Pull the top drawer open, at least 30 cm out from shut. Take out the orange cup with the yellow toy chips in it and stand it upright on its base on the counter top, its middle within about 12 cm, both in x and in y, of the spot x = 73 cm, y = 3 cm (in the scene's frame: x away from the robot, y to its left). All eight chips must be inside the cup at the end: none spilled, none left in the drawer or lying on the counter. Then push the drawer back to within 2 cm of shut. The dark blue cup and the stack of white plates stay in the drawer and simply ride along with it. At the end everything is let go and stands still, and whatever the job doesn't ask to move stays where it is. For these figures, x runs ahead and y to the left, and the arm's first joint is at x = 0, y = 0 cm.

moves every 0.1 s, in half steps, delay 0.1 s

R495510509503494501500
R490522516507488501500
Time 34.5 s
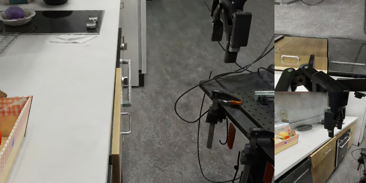C531 R544573409498600506509506401088e638486478

R479540530512480501493
R469552541516472501493
R462564551521466501489
R457572558523462502495
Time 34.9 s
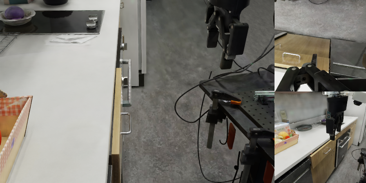C531 R542578412498599511518512402080e636486477

R461558549519468502500
R461558549519468502494
R459558553519464502494
R463550548516468501500
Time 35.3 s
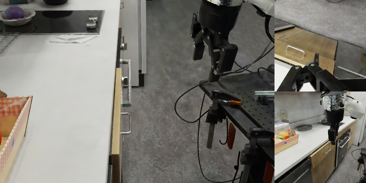C531 R537588419494598521533522408072e631486476

R460556552516468501495
R458560555519464502494
R461552549517468503495
R462556551519466502494
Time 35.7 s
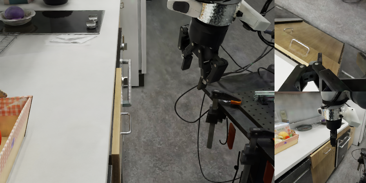C531 R533597426490595528547530417064e627486474

R459560553521464501494
R462550547516468501500
R461556549518468500494
R459560553519464502494
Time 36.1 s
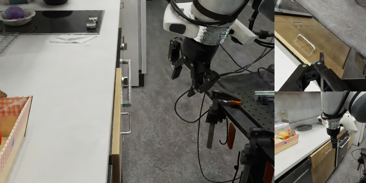C531 R528605432484592535559538429057e622486473

R463552548516468501500
R464558550518468500494
R460562552520466500494
R463552544516468501500
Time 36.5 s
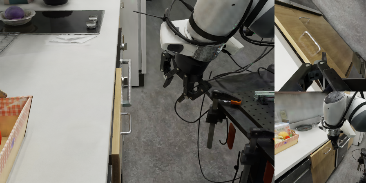C531 R524614439478588541569544443048e616487472

R462558547516466501495
R460562550518464500495
R464552546516470501500
R464560546516470501494
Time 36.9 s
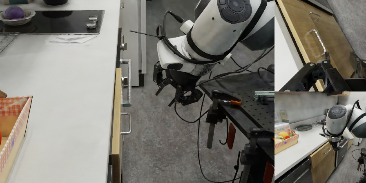C531 R519622446470584545577549460040e609489471

R460562547516468501494
R464556541514472502500
R463562544513474500500
R461562543513476500500
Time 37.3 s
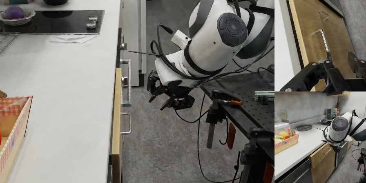C531 R514631453462579548582552478034e601492471

R457560540512476501500
R464544528507484501500
R464540522504486503495
R464532517504488503495
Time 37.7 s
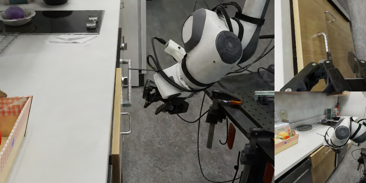C531 R511639459457576549584553492033e594495470

R466530516502490504500
R467528515502492504500
R471524514501494502500
R476518509
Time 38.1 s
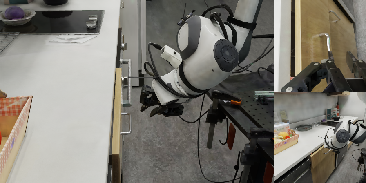C531 R508643461454574549584554498029e590497470

R477514508499496503500
R477514508
R477514508499496503500
R478516510
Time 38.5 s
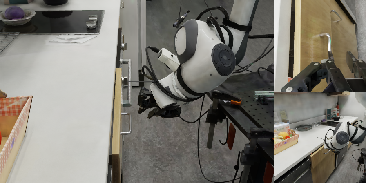C531 R506645462453574549584554501029e587499470

R479514508499496503500
R481510507
R485506505
R486504502
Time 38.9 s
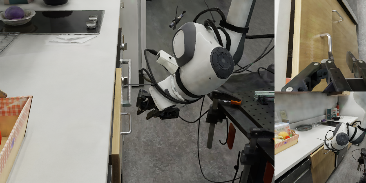C531 R505647463452573549584554503029e586500470

R486500502
R486500502
R488500503
R488500503
R488500503
R488500503
R488500503
R488502503
R490502502
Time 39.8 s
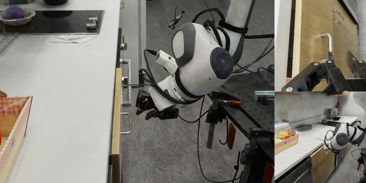C531 R505647463452573548584554503029e585500470

R492502502
R496502500
R496502500
hold
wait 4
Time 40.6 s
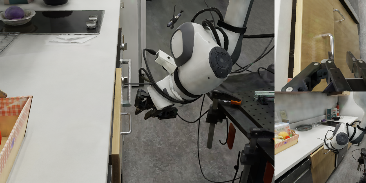C531 R504647464451573548584554502029e585500470

hold
hold
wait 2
R489514510
R477528522
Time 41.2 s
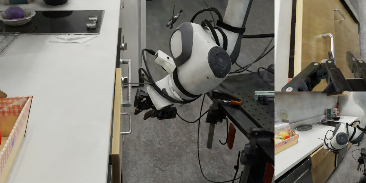C531 R503647464451573548584555502029e584501470

R466544531
R462556536
R465554530
R471548523
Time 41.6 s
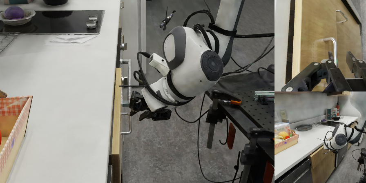C531 R499652469451573548584555502029e580504471

R479534512
R483524506
R489512501
R493506499
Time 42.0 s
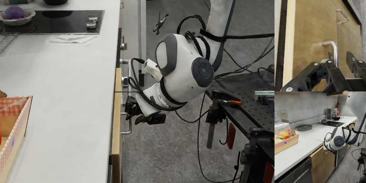C531 R497657471451573548584554502029e575508471

R495502498500500500471
R497500499500500500471
R497498499500500500474
R499498498500500500484
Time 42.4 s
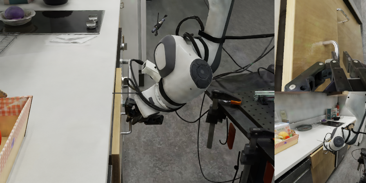C531 R495658471451573548584555502012e574509471

R506502499499500498491
R506502499499500498491
R506502499499500498491
R506502499
R506502499
R506502499
R506502499
R515502499
R526502499
R544502499
R562502500
R591502501
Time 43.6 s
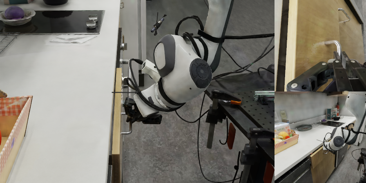C531 R495658471451573547583555502009e575508471

R614500502
R631500500
R638500501
R620500501
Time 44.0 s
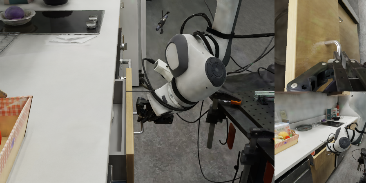C531 R506658472451573547583555502009e578505471

R620500501
R619500499
R606500499
R610500499
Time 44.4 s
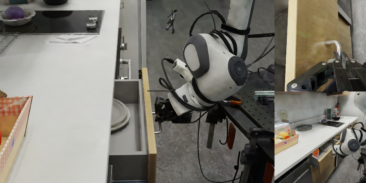C531 R519658472451574547584555501009e583502470

R615500499
R603500498
R609500497
R614500497
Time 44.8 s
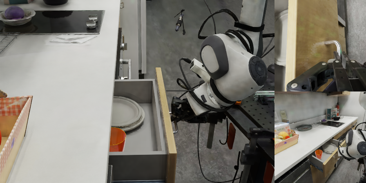C531 R531658472452574547584554501009e587499470

R600500497
R607500496
R611500496
R599500495
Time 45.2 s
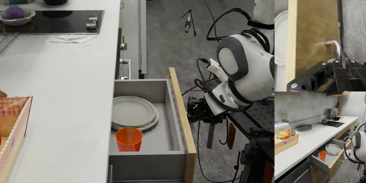C531 R543657473452574547584554501009e591497469

R598500496
R593500496
R586498495
R568498494
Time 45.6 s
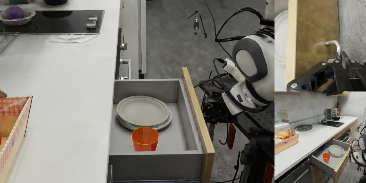C531 R554657473451574547584555501009e594495467

R559500494
R552500493
R548498493
R546498494
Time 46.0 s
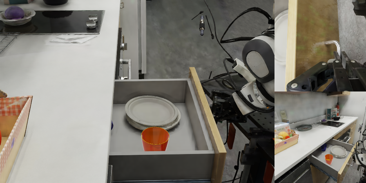C531 R560657473451574547584555501009e596495466

R541498494
R539500493
R539500493
R539500493
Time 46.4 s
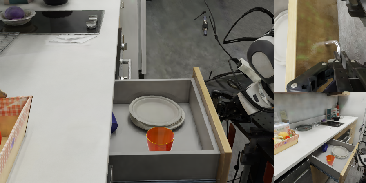C531 R563657473451574547584555501009e597494465

R536500492
R530500493
R525500493
R521500492
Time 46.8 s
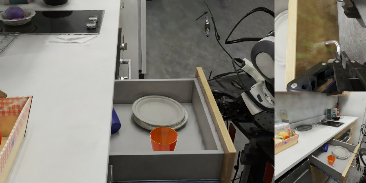C531 R566657473451574547584555501009e598494465

R519500493
R518500491
R519500493
R519500493
R519500493
R512500497502500499521
R504500500502500499521
R513488494505502497520
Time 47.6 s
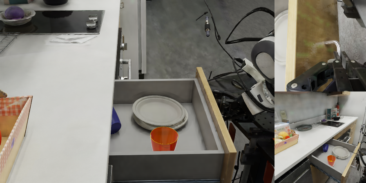C531 R566658473452574547584554501013e598494465

R516474488509504496511
R520452473514506493500
R519430456518506491500
R511404439518504487500
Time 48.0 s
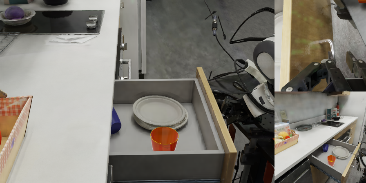C531 R570657471458574552586550499029e601493464

R505386431518502483500
R490370432505496478500
R477358438494490474500
R456364450483486473508
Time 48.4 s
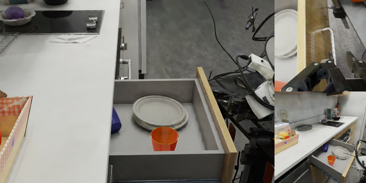C531 R571645459469576557592539498029e617488467

R445376453472484473508
R431410462466484479506
R426440466465486481500
R439466474470488483500
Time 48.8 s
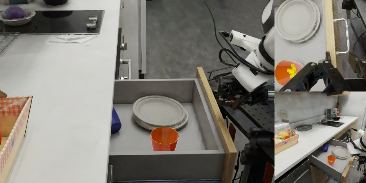C531 R561629450475587543596528499037e635486478

R436488477473490484500
R429500476472492487500
R422510475472492487500
R417520475469492486500
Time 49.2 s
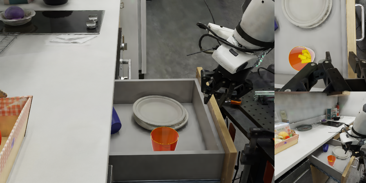C531 R550625446477594527597524500037e634486481

R416528473471492485500
R419532474473492486500
R442528481481494489500
R457536483486494489500
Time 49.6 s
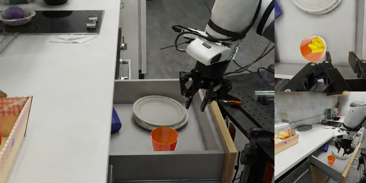C531 R538628442481597511598520499037e624486479

R469540486489494490500
R476540487489494492500
R480538490491494491500
R484532490492494493500
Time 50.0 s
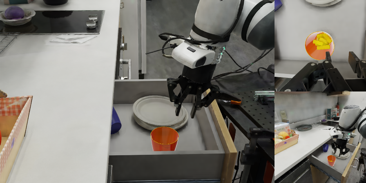C531 R532632441483598504599517499037e615487476

R489522492495496494500
R495520494497496495500
R500520496497496495500
R503522496497496495500
